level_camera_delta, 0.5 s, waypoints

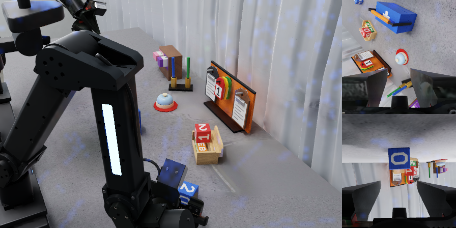R 25 545 553, 42 31 85, -89 -5 45, 63. L -252 375 1110, 58 70 -42, -50 71 49, 35. Camera 611, 0 53 85, 100 0 0

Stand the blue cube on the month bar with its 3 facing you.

R496535497504497493501 L500500500500500500501
